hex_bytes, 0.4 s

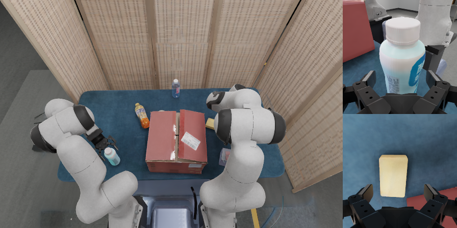R 283 1108 685, -16 99 3, -34 -3 -94, 85. L -385 1125 461, 65 41 -65, -71 0 -71, 85. Camera 1211, -2 83 55, 100 2 0

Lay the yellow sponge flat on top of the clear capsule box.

8017F780680380D80100E87E5E144B78669587F000
